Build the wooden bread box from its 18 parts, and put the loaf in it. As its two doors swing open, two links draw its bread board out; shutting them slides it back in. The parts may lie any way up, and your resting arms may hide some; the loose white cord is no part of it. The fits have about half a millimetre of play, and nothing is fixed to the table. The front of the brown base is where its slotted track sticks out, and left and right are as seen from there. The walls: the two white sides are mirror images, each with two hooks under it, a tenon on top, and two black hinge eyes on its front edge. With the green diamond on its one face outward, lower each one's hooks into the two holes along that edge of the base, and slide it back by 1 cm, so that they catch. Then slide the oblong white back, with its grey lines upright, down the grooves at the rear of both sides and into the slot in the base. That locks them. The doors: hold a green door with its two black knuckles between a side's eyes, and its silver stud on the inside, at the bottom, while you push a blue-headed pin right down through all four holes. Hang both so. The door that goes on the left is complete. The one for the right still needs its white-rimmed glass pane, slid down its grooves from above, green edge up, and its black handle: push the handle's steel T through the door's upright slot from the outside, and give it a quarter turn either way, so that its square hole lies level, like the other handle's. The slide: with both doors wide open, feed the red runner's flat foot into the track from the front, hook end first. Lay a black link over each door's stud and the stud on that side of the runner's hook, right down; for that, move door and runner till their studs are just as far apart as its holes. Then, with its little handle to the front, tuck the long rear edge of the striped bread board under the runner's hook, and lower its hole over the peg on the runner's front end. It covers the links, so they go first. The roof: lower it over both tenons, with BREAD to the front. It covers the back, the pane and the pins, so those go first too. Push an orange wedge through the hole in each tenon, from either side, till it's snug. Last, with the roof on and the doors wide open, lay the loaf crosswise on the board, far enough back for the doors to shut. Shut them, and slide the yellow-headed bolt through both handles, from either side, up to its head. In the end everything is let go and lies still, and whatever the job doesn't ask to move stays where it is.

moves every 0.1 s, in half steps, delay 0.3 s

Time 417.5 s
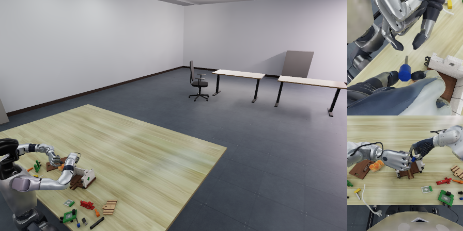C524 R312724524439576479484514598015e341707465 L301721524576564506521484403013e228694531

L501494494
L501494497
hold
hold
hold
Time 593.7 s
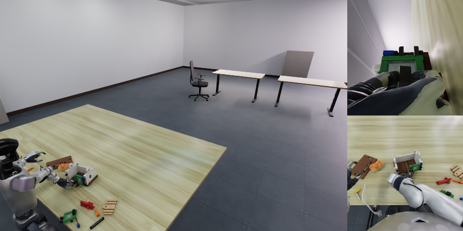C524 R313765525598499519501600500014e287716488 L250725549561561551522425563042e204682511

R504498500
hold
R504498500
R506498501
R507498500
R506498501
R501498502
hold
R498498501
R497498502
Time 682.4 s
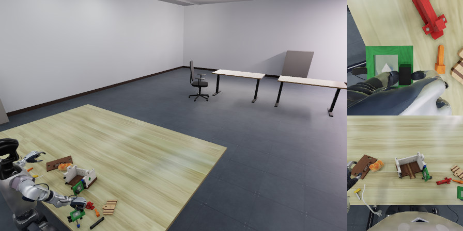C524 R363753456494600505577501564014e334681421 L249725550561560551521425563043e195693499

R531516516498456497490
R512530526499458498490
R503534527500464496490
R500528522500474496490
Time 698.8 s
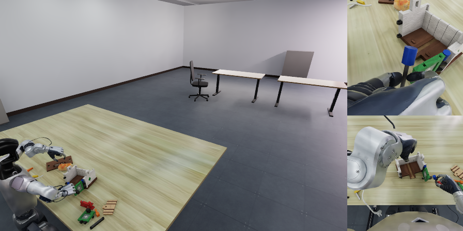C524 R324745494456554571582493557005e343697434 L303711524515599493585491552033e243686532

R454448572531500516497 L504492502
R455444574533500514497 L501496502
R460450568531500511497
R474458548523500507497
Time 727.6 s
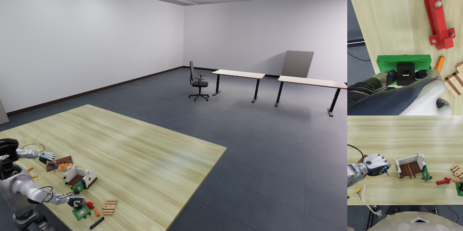C524 R356755461505600493566502575023e337686423 L276732535512599504596487526015e207685516

R459494529514524541490
R460496526513526539490
R464494525513526539490
R467494526514528536490
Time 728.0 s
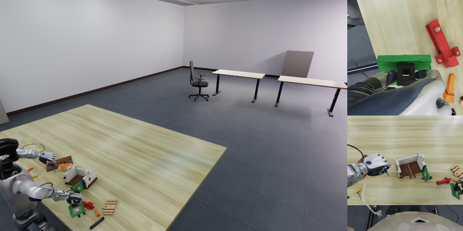C524 R347755466479598500574516565023e337684424 L276732535512599504596487526015e207685516

R468492525514526536490
R472492527515528535490
R473494524513528535490
R482494521511520524490
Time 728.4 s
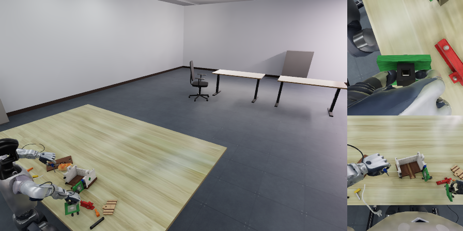C524 R341755469460591509578528556023e337684424 L276732535512599504596487526015e207685516

R486494519508520521490
R490494518509518518490
R489494519510520520490
R495494515507514515490
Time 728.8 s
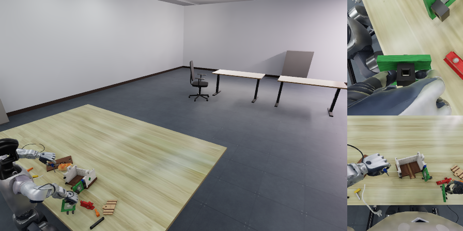C524 R336754471447582520579540547023e337686424 L276732535512599504596487526015e207685516

R494494516509512513490e499516491
R492496517510514515490
R490494518508516516490
R495492518507516515490
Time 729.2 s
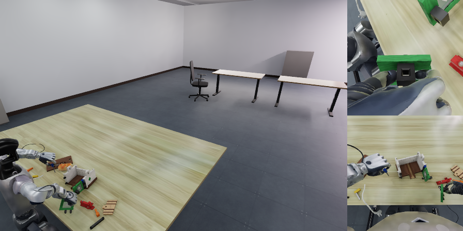C524 R334754473440575528578547541023e337688423 L276732535512599504596487526015e207685516

R499494513505510508490
R501494509505506504490
R504494510
R504494510
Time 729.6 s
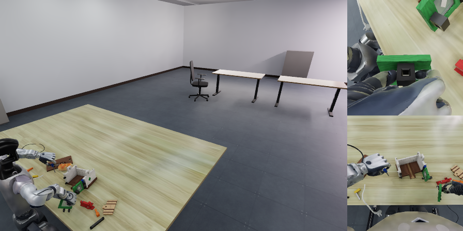C524 R332755474437569535577553536023e337691421 L276732535512599504596487526015e207685516

R504494510
R504494510
R503494508
R503496505
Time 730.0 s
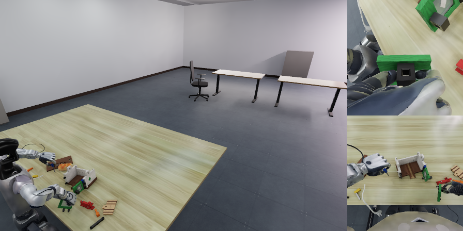C524 R332755474437569535577553535023e337691421 L276732535512599504596487526015e207685516

hold
hold
hold
hold
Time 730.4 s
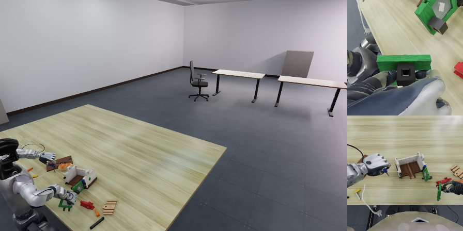C524 R332754475437568537578552536023e337692421 L276732535512599504596487526015e207685516

R492500505503510512490
R481502512506520525490
R477502517509530532490
R479504518507532533490
R479506516506532532490
R477506517506530532490
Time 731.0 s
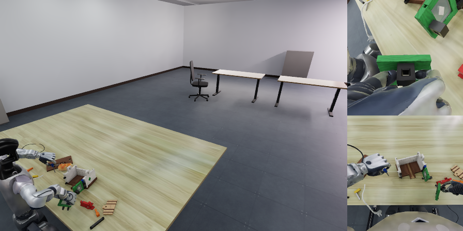C524 R330754477434560546575559531023e337695420 L276732535512599504596487526015e207685516

R478508514504530533490
R477508517505532535490
R477508517505532535490
R477508517505532535490
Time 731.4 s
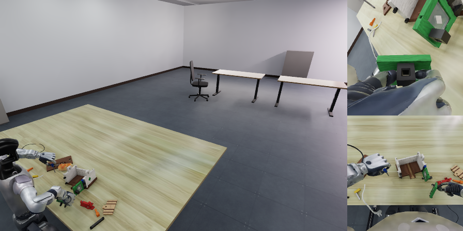C524 R327754481434545561567571520023e336701419 L276732535512599504596487526015e207685516

R480506520505532535490
R478506521505532535490
R476506522504532533490
R474506522504532533490
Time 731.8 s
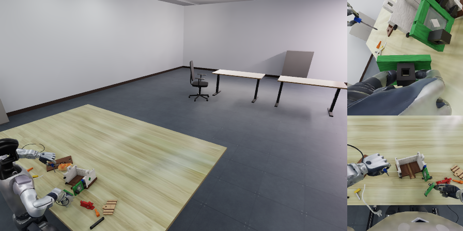C524 R324756484440532573557581511023e334706418 L276732535512599504596487526015e207685516

R475506523504532536490
R475506523504530536490
R473506524504530536490
R471506526504530536490
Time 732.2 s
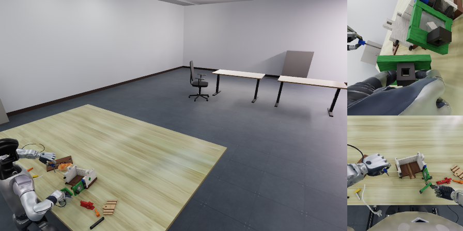C524 R321757488451520585543590504023e332713418 L276732535512599504596487526015e207685516

R468506528504530536490
R469508529504530536490e456556509
R466508532504530536490e449558513
R468508532503530534490
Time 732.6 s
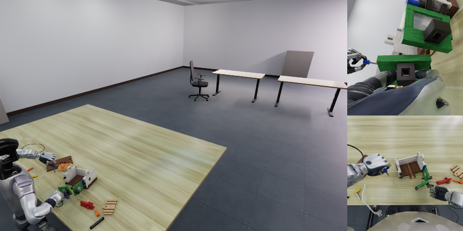C524 R318758493468508594522597499023e326722419 L276732535512599504596487526015e207685516

R470508538503530531490
R465510546503532531490
R471510552505522518490
R481510548502512506490e460538545
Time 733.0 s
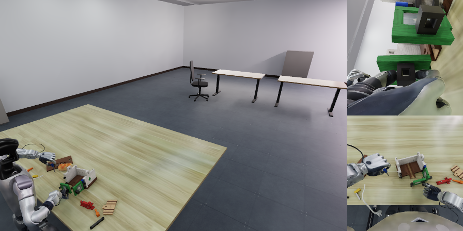C524 R314760498485502599506600499023e320730422 L276732535512599504596487526015e207685516

R485510540501504497490e468528539
R486506533501500497490
R490504525500498493490
R486500523
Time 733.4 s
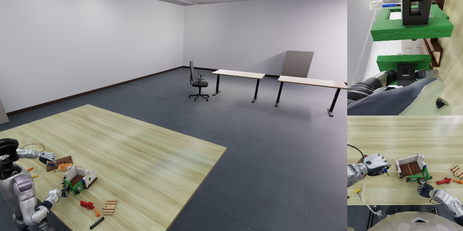C524 R312762507500500600495600500023e313737428 L276732535512599504596487526015e207685516

R482500521502498499490
R482498521e475512521
R483498522503500501490e474512522
R486496523
